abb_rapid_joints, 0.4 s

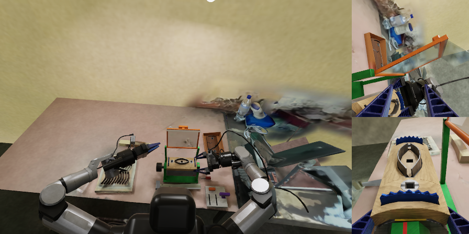R joints 81 -140 -72 -74 -10 -77 -14, 408 -155 148, -3 96 -27, 99 0 -10, 84. L joints 50 126 55 -120 68 -22 -20, 459 71 275, 58 -81 -7, -21 -23 95, 44. Camera -91 -22 1077, 70 -1 -71, 2 -100 3
T_ROB_R: MoveAbsJ [81.4,-140.2,-71.8,-74.0,-10.3,-76.9,-14.4], vmax, fine, tool0;
T_ROB_R: g_MoveTo 84.1;
T_ROB_L: MoveAbsJ [50.2,126.1,54.6,-119.6,68.2,-22.5,-19.8], vmax, fine, tool0;
T_ROB_L: g_MoveTo 43.6;

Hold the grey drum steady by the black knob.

T_ROB_R: g_MoveTo 60.1;
T_ROB_L: MoveAbsJ [59.3,127.6,53.8,-112.5,62.8,-38.2,-4.4], vmax, fine, tool0;
T_ROB_L: g_MoveTo 53.3;
